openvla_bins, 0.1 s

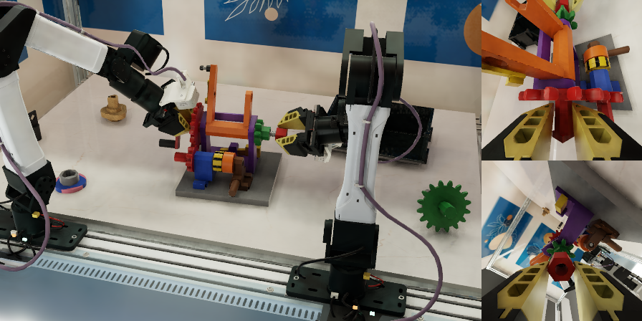R 87 -57 1312, -90 5 44, -15 91 -39, 31. L -112 -78 1347, 72 50 48, -18 80 -57, 22. Camera 756, 0 -85 -52

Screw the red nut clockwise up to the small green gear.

128 128 128 114 126 131 0 128 128 128 128 128 128 0
